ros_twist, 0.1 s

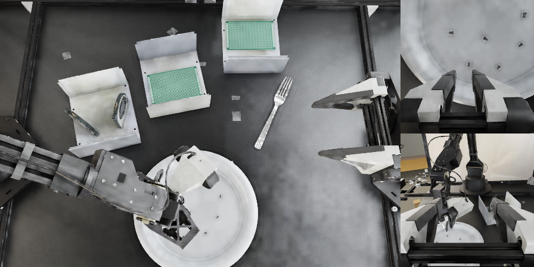R -9 -167 311, -3 100 4, 100 4 -3, 65. L -106 71 51, 0 -1 -100, -68 -73 1, 20. Camera -161 11 788, 29 -1 -96, 0 -100 1

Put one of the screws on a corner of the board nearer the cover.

right_twist: {linear: {x: 0.000, y: 0.000, z: 0.000}, angular: {x: 0.00, y: 0.00, z: 0.00}}
right_gripper: {position: 0.065}
left_twist: {linear: {x: -0.001, y: 0.008, z: -0.029}, angular: {x: 0.05, y: -0.03, z: 0.08}}
left_gripper: {position: 0.019}
